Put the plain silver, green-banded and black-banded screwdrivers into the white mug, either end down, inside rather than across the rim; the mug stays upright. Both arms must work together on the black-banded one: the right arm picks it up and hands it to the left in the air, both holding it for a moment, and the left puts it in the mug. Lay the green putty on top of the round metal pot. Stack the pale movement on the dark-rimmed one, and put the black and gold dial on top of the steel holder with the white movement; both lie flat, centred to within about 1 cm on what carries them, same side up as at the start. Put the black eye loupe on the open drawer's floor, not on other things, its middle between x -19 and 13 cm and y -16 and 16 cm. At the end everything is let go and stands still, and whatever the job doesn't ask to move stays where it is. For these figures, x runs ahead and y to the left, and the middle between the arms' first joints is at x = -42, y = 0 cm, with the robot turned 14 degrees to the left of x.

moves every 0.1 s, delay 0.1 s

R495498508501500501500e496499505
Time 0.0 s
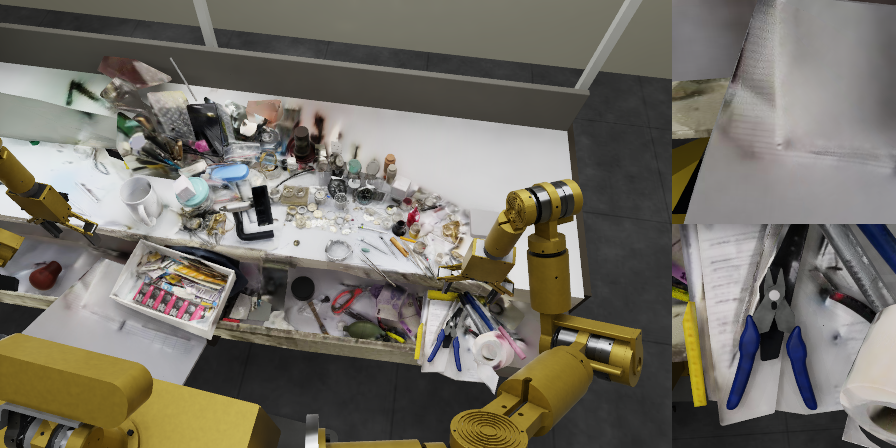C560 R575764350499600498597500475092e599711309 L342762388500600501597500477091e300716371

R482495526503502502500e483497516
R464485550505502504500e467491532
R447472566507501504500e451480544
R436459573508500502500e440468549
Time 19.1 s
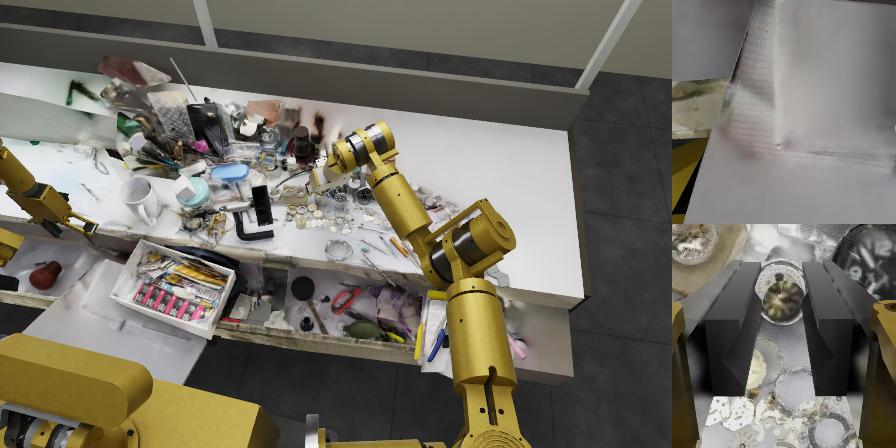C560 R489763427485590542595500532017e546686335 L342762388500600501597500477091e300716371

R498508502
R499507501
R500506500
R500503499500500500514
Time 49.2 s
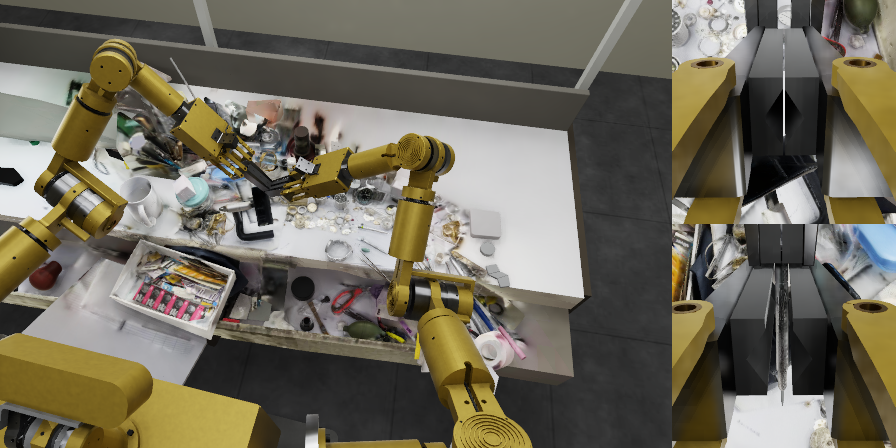C560 R463725401427564524531499595006e532710329 L461722402561577480469500405000e368689379

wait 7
R500500500500500500540
R501500500499500500540
R501500500499500500535
R500501500500500500516
hold
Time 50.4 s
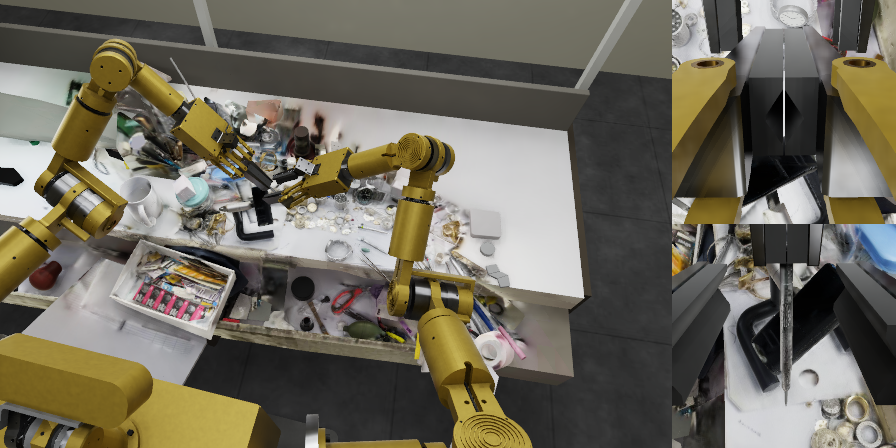C560 R463725401427564524530499595046e532709329 L461722402561577481469500405000e368689379

hold
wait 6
L489499506501499502500e495497503
L457498519502497506500e480493510
L418497534504494512500e460489518
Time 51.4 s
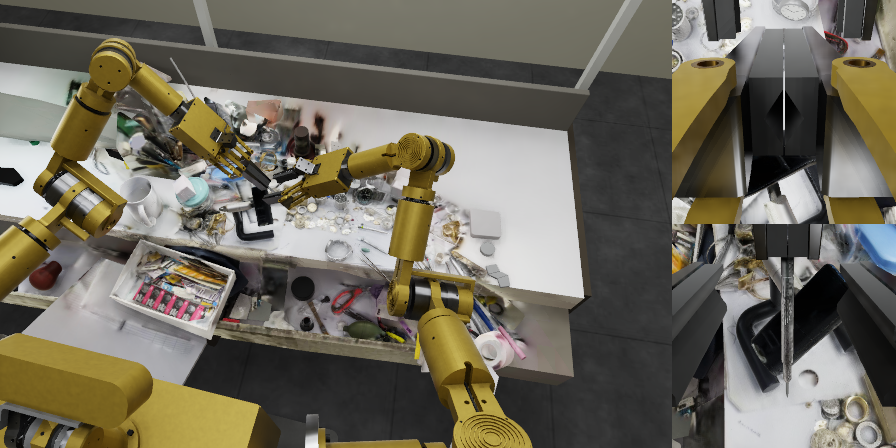C560 R463725401427564524530499595047e532709329 L454722404558579482470501405000e363687381

L384497542506490517500e443485521
L362498540506488521500e432484518
L353500529505487523500e430484513
L362499516503487522500e435487506
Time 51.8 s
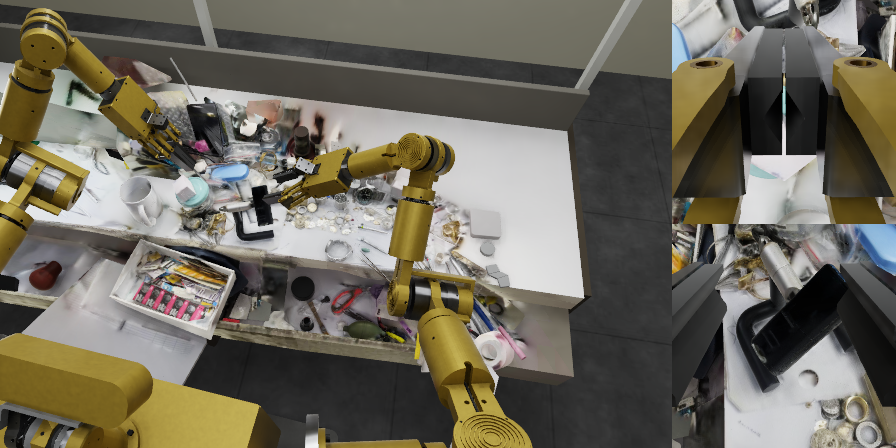C560 R463725401427564524530499595047e532709329 L400723418533594495484501401001e342682387

L386498506501489518499e447489501
L429498501500492511499e467494499
L471499501501496505499e486497499
L494500501
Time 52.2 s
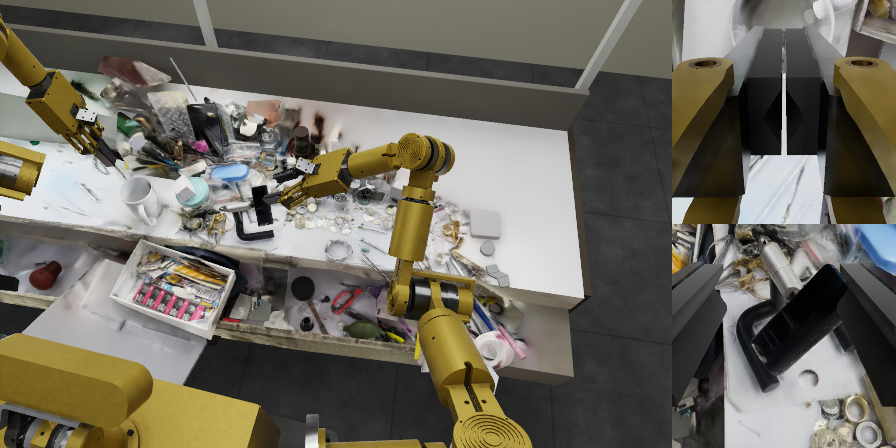C560 R463725401427564524530499595047e532709329 L368722419515599499496500400001e326679388

hold
hold
hold
L504518503e495511499
L511560506e483536494
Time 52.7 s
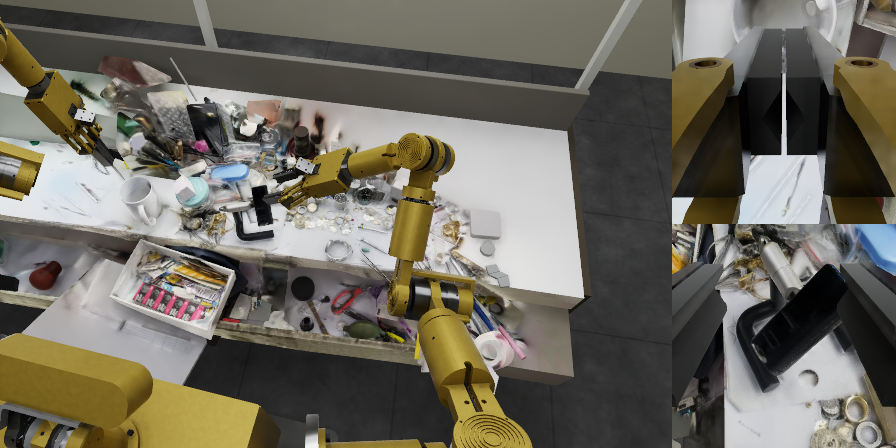C560 R463725401427564524530499595047e532709329 L368723420515599500495501400001e324681387

L511593500e474553488
L504583491e475546487
L497542491e487522493
L497511496
